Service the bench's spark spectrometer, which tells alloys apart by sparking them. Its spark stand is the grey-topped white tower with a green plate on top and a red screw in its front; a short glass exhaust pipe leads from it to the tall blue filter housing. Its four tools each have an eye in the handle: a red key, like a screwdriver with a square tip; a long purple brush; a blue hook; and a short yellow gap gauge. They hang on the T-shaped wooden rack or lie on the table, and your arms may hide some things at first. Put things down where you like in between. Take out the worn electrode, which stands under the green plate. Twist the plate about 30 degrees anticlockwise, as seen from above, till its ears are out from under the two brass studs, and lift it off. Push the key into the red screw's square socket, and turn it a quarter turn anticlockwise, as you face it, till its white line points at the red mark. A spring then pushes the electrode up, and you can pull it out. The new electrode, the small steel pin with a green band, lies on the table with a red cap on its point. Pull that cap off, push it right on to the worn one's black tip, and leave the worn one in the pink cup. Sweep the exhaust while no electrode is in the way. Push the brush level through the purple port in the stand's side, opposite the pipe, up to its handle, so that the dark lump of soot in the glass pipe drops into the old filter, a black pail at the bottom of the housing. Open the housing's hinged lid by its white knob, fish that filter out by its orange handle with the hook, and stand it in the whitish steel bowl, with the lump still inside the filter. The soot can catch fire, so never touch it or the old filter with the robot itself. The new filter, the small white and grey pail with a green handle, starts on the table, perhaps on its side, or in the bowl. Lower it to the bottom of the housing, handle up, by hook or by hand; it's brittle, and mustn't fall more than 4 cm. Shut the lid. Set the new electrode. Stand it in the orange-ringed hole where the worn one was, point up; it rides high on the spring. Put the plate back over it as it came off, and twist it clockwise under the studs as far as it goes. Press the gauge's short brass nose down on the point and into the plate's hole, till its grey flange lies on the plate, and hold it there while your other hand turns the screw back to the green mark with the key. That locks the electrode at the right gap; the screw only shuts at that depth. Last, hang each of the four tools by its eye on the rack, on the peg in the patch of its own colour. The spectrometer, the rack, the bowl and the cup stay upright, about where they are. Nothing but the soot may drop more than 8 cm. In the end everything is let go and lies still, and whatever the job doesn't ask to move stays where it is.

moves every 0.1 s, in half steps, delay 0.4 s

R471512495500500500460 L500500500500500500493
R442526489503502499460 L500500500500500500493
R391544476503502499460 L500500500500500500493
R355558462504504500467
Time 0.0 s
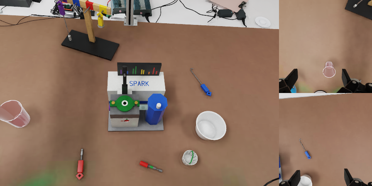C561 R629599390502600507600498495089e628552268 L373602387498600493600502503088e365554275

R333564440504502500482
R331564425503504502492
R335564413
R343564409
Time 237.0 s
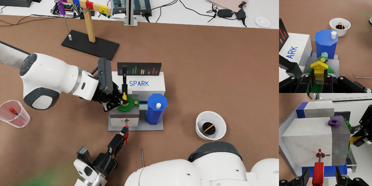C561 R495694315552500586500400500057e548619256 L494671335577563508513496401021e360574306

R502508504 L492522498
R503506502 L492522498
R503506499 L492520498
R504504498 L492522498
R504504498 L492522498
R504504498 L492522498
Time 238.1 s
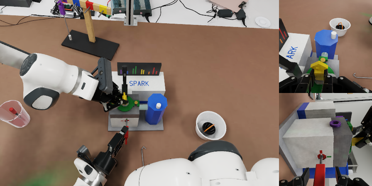C561 R495694316552501586501400500055e548619257 L494671335577563508513496401021e360574306

R503502495500502500480 L492522498
R503502495500502500480 L492522498
R503502495500502500480 L492520498
R503502495 L492522498
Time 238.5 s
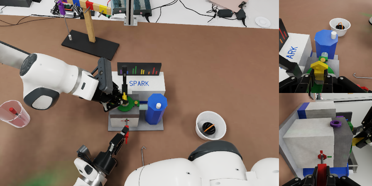C561 R495695316552501586501400501021e548619257 L494671335577563508513496401021e360574306

R503502495 L492522498
R503502495 L492522498
R503502495 L492520498
R503502495 L492520498
R503502495 L492522498
R503502495 L492522498
R503502495 L492520498
R506506501491504499490 L492520498
R509512508484504500490 L492520498
R513512510483504506490 L492520498
R514514513484504512490 L492520498
R514516513487504527490 L492522498
R515518514490504541490 L492520498
R515520514493504552490 L492520498
R515520514495504557490 L492522498
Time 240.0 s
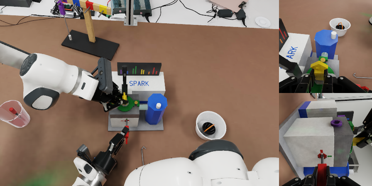C561 R495694315553504585501400504020e549618257 L494671335577563508513496401021e360574306

R515520514496504558490 L492520498
R514520513498502559490 L492520498
R514520513498502559490 L492520498
R514520513500500560490 L492520498
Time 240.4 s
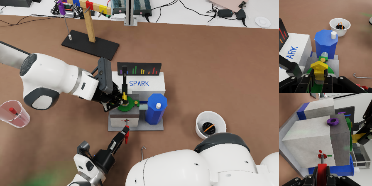C561 R495695315553517583522403506021e551610260 L494671335577563508513496401021e360574306

R510516515499498562490 L492520498
R506514517499496562490 L492520498
R505512519497496561490 L492520498
R502510520497496561490 L492520498
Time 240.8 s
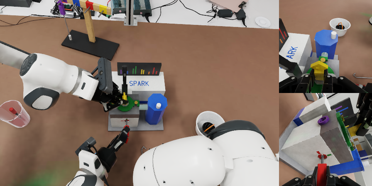C561 R495695316549528583545411504021e554602264 L494671335577563508513496401021e360574306

R501508522497496561490 L492520498
R501508522497494561490 L492520498
R501508522500494560490 L492520498
R501508522500494560490 L492520498
